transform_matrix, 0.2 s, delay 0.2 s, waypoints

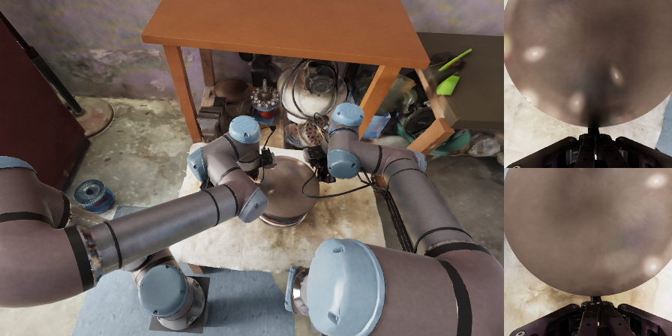R 397 -185 158, 0 2 -100, 97 25 0, 0. L 332 70 159, 0 -1 -100, -97 -25 0, 0. Camera -119 42 951, 57 1 -82, 5 -100 2
right matrix: -0.255 0.967 -0.004 0.397 0.967 0.255 0.016 -0.185 0.017 0.000 -1.000 0.158; gripper: 0.000
left matrix: 0.254 -0.967 0.002 0.332 -0.967 -0.254 -0.010 0.070 0.011 0.000 -1.000 0.159; gripper: 0.000

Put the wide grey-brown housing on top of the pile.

right matrix: -0.259 0.966 -0.007 0.396 0.966 0.259 0.025 -0.181 0.026 0.000 -1.000 0.152
left matrix: 0.253 -0.967 0.009 0.333 -0.967 -0.254 -0.026 0.067 0.028 -0.002 -1.000 0.155
